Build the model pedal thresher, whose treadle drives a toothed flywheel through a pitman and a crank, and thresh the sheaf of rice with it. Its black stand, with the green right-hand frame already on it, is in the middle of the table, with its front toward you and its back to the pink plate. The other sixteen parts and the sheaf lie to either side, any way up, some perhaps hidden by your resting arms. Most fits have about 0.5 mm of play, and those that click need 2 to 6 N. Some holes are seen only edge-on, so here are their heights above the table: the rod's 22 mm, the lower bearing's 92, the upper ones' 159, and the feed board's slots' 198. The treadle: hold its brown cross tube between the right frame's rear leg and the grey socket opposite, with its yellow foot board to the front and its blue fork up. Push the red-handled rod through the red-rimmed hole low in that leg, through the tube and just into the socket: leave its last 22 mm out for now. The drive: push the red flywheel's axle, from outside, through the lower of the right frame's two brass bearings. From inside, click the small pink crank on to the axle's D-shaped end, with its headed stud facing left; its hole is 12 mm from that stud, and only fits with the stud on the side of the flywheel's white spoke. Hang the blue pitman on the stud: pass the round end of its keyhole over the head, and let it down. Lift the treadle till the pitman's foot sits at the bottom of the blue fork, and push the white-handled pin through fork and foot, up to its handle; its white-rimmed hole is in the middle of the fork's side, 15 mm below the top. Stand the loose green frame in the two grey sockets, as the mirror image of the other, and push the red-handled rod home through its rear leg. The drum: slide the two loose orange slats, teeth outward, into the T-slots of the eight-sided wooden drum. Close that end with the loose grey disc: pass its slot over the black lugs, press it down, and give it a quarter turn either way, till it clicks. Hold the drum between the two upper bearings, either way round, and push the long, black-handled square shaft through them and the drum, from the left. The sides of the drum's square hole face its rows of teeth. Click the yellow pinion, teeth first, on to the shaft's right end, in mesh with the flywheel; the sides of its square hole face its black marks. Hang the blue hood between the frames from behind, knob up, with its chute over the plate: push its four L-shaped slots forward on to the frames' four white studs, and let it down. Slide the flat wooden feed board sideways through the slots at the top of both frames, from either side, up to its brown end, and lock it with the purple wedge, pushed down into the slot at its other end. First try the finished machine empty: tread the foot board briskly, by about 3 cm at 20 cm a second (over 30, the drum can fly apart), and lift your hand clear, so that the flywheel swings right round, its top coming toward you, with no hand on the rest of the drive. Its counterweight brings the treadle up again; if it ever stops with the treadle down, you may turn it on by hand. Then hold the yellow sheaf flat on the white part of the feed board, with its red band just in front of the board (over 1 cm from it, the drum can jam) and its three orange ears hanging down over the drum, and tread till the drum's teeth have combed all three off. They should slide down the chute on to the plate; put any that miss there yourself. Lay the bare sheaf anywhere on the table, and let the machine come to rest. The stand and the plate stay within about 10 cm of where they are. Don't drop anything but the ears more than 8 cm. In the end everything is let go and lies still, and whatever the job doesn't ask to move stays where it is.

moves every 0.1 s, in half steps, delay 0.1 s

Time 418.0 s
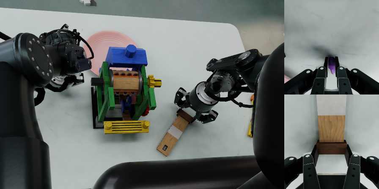C558 R596712352503600503416500555050e611590328 L494710363493597524598501522017e481600311

R498500500500500502484 L498502498500500500490
R498500500500500502484 L500502498500500500490
hold
hold
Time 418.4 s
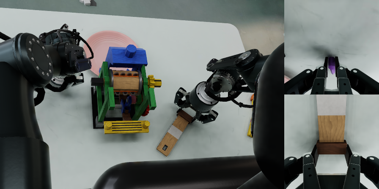C558 R596712352502600503416500555050e611590328 L494710363493597524598501522017e481600311

hold
hold
R498478498 L500476498
R500456498 L500452498
R510436501500510498490 L498440502501490490490
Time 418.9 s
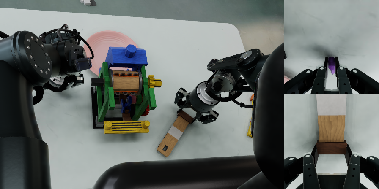C558 R596708351502600503416500555050e612586328 L494707362493597523598502522017e479597311

R520430499503518496490 L496444497500482482490
R523428495503526496490 L491448489497476477490
R522426489502534498490 L494448485497474475490
R516428488502536500490 L493452481496472473490e459454478
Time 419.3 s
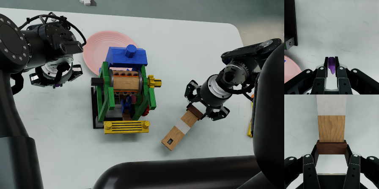C558 R600694349504600503428501569050e616575324 L494697359505598520592488537017e471588308

R512432487502536500490e508438471 L495456479496472473490e463458477
R503436490502538502490e500442472 L493458479495472475490
R501438492500536502490 L499460478496472473490
R497442490500536502490 L501462478496472473490
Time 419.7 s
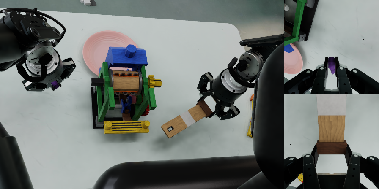C558 R601682346503600501450501586050e619564319 L494689353521596518578473556017e462582303

R493444491500536502490 L503464478496472473490
R489444490499534504490 L505464480494472471490
R489444494499534504490 L505464480494472471490
R493450493499532504490e494462469 L505466480494472473490e468486467
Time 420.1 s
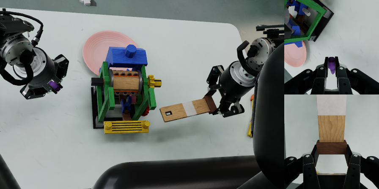C558 R599671344501600499474501597050e621557314 L496682348537591519559462571017e453579296

R497454496502526502490e490464470 L507470479494474473490e470488468
R486468496502516498490 L506468483496474473490
R471480494502508498490 L508468483494472471490
R478492495 L508468485494472471490
